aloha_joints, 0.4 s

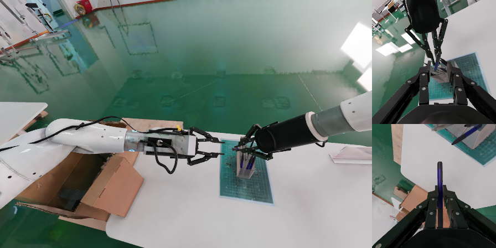R joints 116 -65 -99 38 -47 -72 149, 514 -41 234, 12 60 -79, -80 -41 -43, 9. L joints -79 36 62 -77 44 51 25, 467 24 291, 32 -86 -40, -86 -9 -50, 31. Camera 215 21 707, 61 26 -75, 25 -96 -12
[-1.384, 0.630, 1.079, -1.335, 0.760, 0.889, 0.430, 0.33, 2.026, -1.138, -1.733, 0.656, -0.820, -1.255, 2.598, 0.10]

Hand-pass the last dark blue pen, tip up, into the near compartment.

[-1.351, 0.624, 1.055, -1.327, 0.735, 0.896, 0.477, 0.34, 2.017, -1.144, -1.725, 0.644, -0.803, -1.266, 2.614, 0.00]
